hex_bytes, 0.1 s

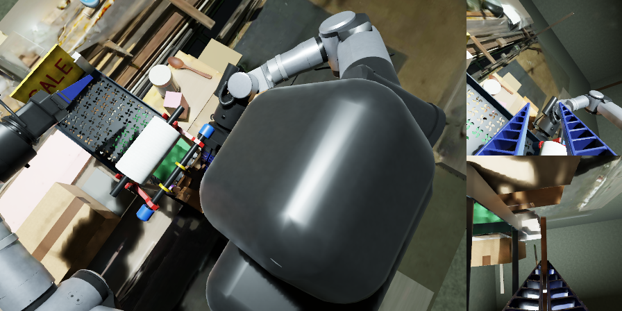R -91 835 112, -42 54 -73, 82 -12 -56, 7. L -295 504 244, 46 31 83, 67 -74 -9, 42. Camera 950, 0 98 18, 100 0 0

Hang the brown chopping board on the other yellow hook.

8187FB809800800800FFF800800800800800800945
